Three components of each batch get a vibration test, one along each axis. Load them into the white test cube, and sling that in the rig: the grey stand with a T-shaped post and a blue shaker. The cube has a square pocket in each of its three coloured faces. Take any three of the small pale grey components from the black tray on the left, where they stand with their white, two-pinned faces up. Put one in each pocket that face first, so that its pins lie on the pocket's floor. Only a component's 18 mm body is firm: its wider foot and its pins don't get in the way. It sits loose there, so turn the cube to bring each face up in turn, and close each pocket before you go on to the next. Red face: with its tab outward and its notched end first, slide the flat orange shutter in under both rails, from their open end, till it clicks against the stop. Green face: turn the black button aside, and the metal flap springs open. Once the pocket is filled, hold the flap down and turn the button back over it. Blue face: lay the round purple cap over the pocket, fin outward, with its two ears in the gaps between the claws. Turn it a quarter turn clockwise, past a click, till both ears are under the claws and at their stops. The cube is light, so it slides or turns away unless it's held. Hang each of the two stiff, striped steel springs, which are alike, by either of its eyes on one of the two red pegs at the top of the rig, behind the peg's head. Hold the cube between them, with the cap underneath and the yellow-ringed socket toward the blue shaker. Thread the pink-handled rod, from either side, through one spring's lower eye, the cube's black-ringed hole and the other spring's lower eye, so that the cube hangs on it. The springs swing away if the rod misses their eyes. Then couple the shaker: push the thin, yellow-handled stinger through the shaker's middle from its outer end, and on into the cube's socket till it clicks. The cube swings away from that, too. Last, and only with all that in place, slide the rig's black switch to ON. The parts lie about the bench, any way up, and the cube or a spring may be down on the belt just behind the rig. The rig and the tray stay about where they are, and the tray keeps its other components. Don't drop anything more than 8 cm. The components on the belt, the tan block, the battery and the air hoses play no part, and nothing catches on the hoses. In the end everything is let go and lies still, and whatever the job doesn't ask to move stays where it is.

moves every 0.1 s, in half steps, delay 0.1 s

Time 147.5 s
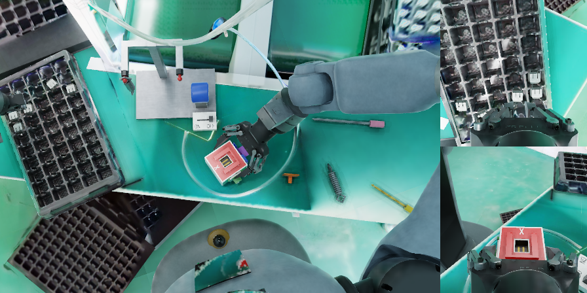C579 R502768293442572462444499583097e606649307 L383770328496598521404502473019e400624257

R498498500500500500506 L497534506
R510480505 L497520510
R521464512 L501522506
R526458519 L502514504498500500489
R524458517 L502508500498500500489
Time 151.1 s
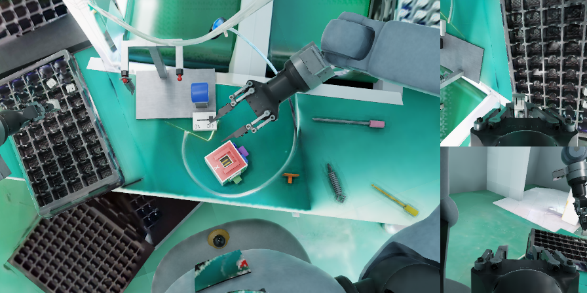C579 R498722303419535453446489584039e618645297 L408746322526585547413541474017e390610233

R480434516494502523495e507520495 L552470483514498479490
R487458511497502514500e509522493 L535482488510498485490
R491472509499502510500 L540480484510500483490
R493474507497500508500 L554468485514500477490
R495480506499500506500 L552472483512498479490
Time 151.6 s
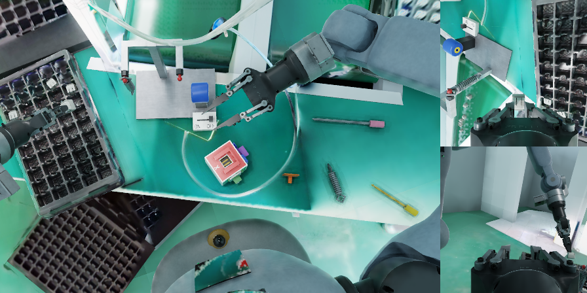C579 R494709305414520452449485585033e620648296 L421738319540572557423560479017e385612222

R496490504 L554472483512498479490
R498496502e505518494 L560468482515500475490
Re507520495 L552474481512500479490
L552474481510500479490
L560470482513500473490
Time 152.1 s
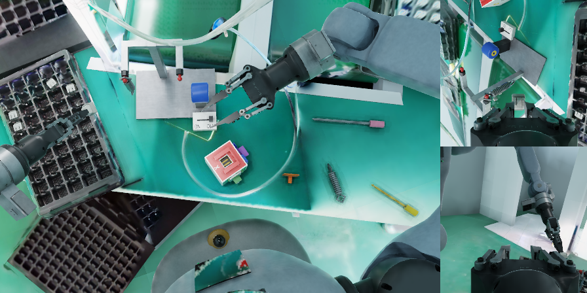C579 R494708306414519453450484585033e620650296 L433732315551557564435574486017e380617213

L552476483512500477490
L554480481510502479490
L562472482513502473490e489532493
L552478481510502477490
L550482481510502479490
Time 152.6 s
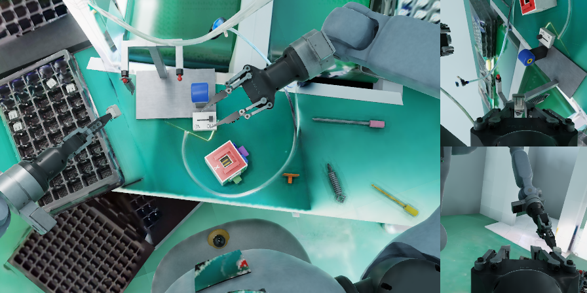C579 R494707306414519452450484585033e620650295 L448724311563535570455589496017e377626209

L560474482513502473490
Re502512498 L552482481508502477490
Re502512498 L550482481510502479490
L558476482513502473490
L550486481508504477490
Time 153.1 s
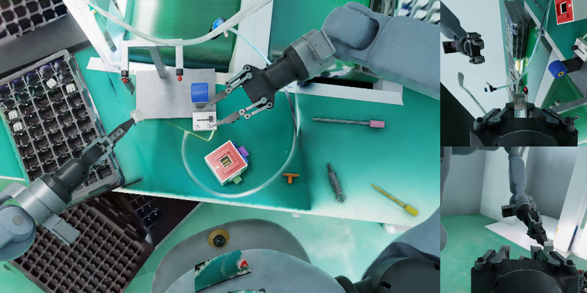C579 R494707306414519452450484585033e621651295 L463717307569511571476597508017e375635212

L552486483508504479490
L556480484513504475490
L550488481508504479490
L537496488506504483490
L533492491508504485490
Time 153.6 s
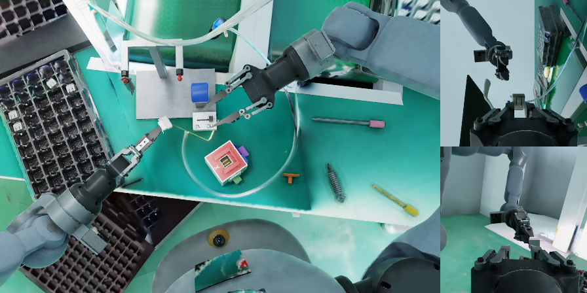C579 R494707306414519452450484585033e621651295 L474713303572493569494598516017e375644220

L529496491505502488490
L523496492505502490490
L519498494505502490490
L514500497503502492490
L508500497
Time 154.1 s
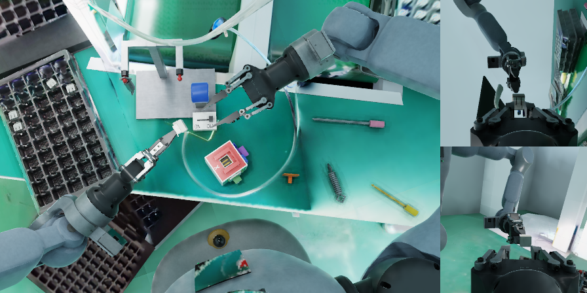C579 R494707306414519452450484585033e621651295 L482711301573482566505598521017e377652227

L508498499502500496490
L510498497503500494490
L510500497503502494490
L508500497
L506502499
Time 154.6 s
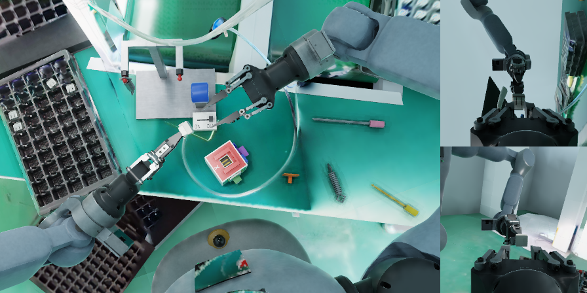C579 R494707306414519452450484585033e621651295 L484710300573478565509597523017e378654229

Le505502513
Le505500513
hold
hold
hold
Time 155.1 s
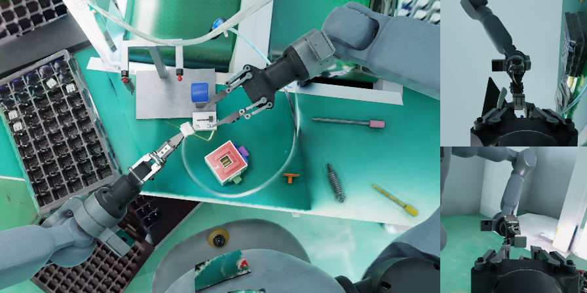C579 R494707306414519452450484585033e620652295 L484711300573478565509597523017e378655231

R485504492
R473506485
R472504479498498502500
R478504484
R481502488
R487502491
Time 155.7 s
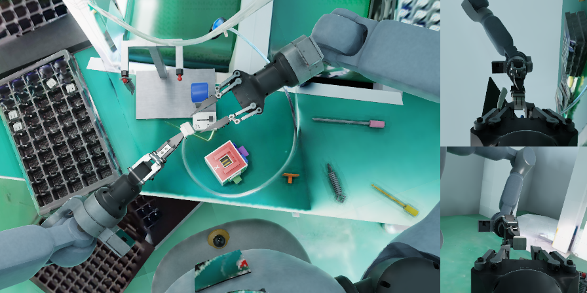C579 R489709304414518453450484585033e619652297 L484711300573478565509597523017e378654231

R489502491
R487502489
R485502488
R487502489
R493502491500498500475
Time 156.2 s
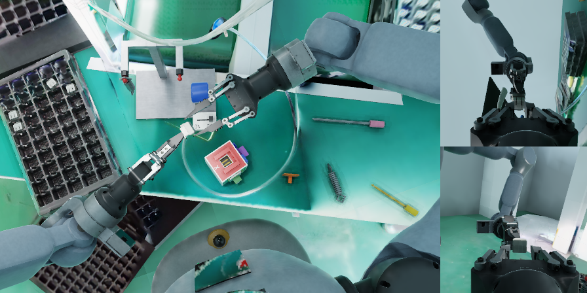C579 R486709302414518453450484585033e617653298 L484711300573478565509597523017e378654231

R497502494500498502475
R498500496500500502484
R498500498500500500491
R498500498500500500491
R498500498500500500491
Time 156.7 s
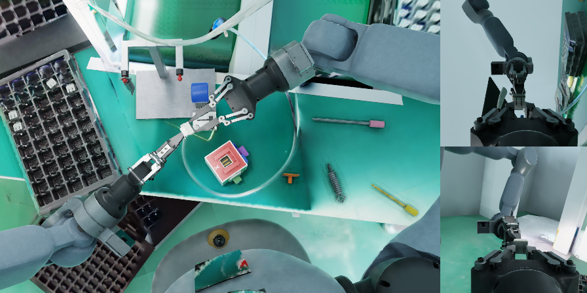C579 R485709301414518452450484585017e617653299 L484711300573478565509597523017e378654231

hold
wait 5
L500498500500500498514
L500498500500500498513
L500500500500500498510
L500504500
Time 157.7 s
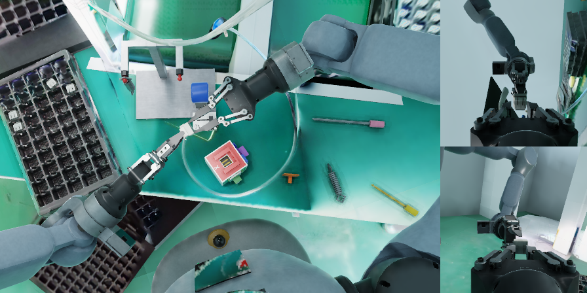C579 R485709301414518452450484585017e617653299 L485710300572477565510597524027e378655230

L498506500
L498506502
L498506502
L483510488
L469514473
R506506499515496495490 L459518470500498502492
R510510497531494493490 L461516472500500502492
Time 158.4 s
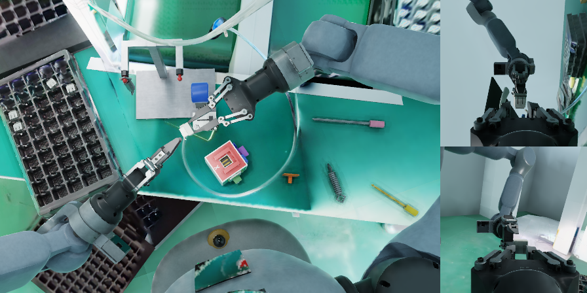C579 R485710301415520452449482584017e617652298 L481711296572476565511597524027e377655228

R510504497535494494490 L475512485500500502494
R509506495535492492490 L490508497
R509508495535490492490
R509508493535488494490
R509512495533488493490
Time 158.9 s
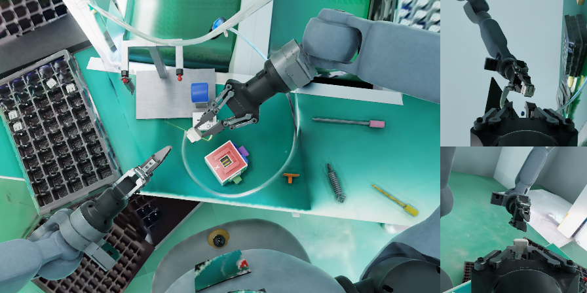C579 R489715300421542455440462570017e620648296 L478712293573476565510597524021e376654224

R509514495533486491490 Le497504488
R509516495533486491490 Le495504485
R509514493533484491490 L498502502
R511516493531482491490
R509518493529482491490
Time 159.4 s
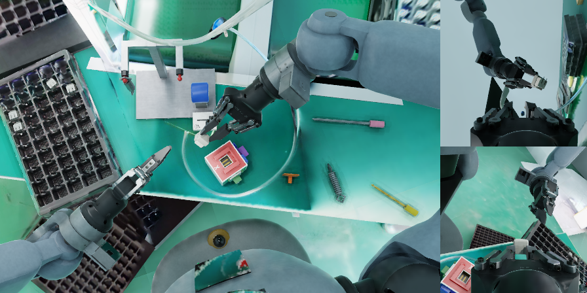C579 R492721298432562461427450547017e620645295 L477712293573476564510597524021e376655223

R509522491529482489490
R509520491529480489490
R507520491527478489490
R507524491528476487490
R509526491528476487490
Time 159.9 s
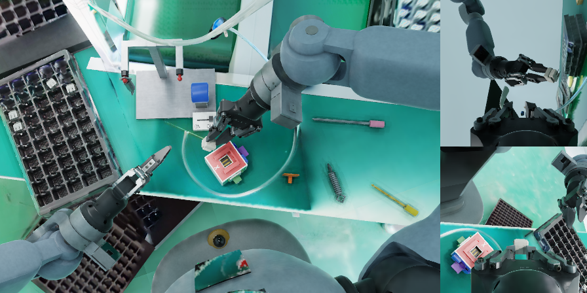C579 R496729297448580470414451515017e616642299 L477713293573477565510597524021e376655223

R509526491526476487490
R511530489524476484490
R511530491524474484490
R511532491522474484490
R511534491520474484490
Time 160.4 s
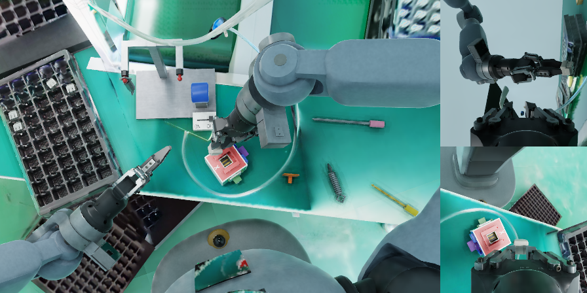C579 R499738296467592481408464485017e607640305 L477713293573477565510597524021e376655223

R511534489520474484490
R513536489518474482490
R513538489516472482490
R511536491514474483490
R507524491509484489490
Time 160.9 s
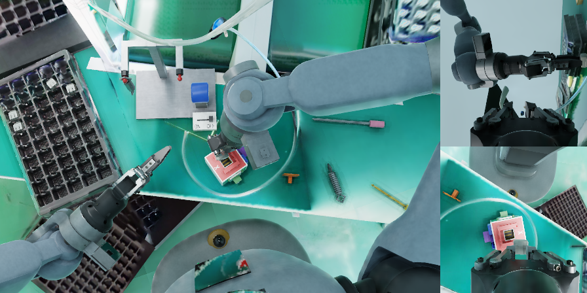C579 R502746295484598490410481460017e596638312 L477713293573477565510597524021e376655223

R505520494507488491490
R507522495507488491490
R506520497505488490490
R504516496503490492490
R502512498505492494490
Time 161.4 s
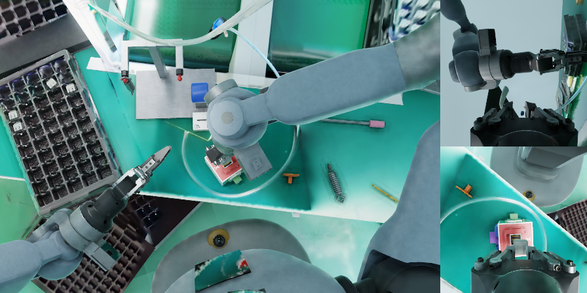C579 R504752294494600496415493448017e586639316 L477713293573477565510597524021e376655223

R504512498503494494490
R504512496502494496490
R504512498502494496490
R502510496502496496490
R500504498
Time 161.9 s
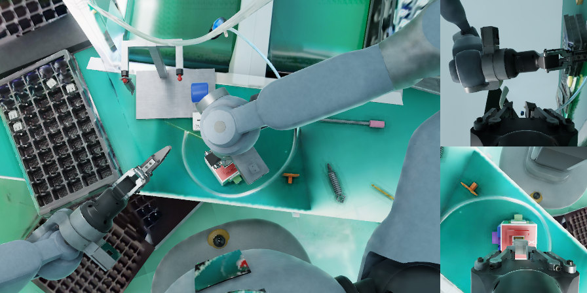C579 R504755294498600498417497444017e582639317 L477713293573477565510597524021e376655223

hold
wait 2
R502518502500500498490
R502536504498500496490
R500534502
R500522502
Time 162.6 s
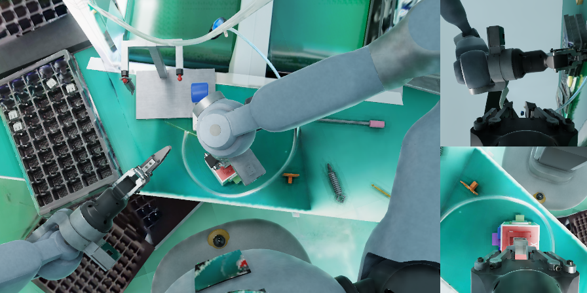C579 R505759294500600498417499444017e579641318 L477713293573477565510597524021e376655223

R500516500
R500516500
R498510500500500500514
R498504500500500500505
hold
